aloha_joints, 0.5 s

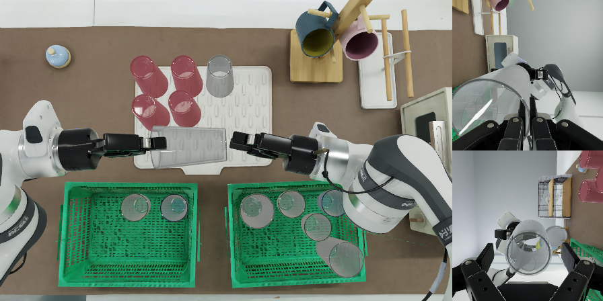R joints -18 1 34 -128 109 111 -43, 535 -35 305, 21 98 2, 0 2 -100, 87. L joints -27 -4 15 -126 -92 103 31, 524 96 340, 8 -99 -7, 0 -7 100, 7. Camera 453 -16 879, 11 -2 -99, -1 -100 2
[-0.475, -0.074, 0.257, -2.196, -1.613, 1.804, 0.550, 0.08, -0.315, 0.012, 0.586, -2.237, 1.908, 1.929, -0.745, 1.00]

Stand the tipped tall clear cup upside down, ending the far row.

[-0.475, -0.077, 0.257, -2.196, -1.613, 1.804, 0.550, 0.00, -0.269, 0.040, 0.632, -2.199, 1.955, 2.034, -0.762, 0.54]
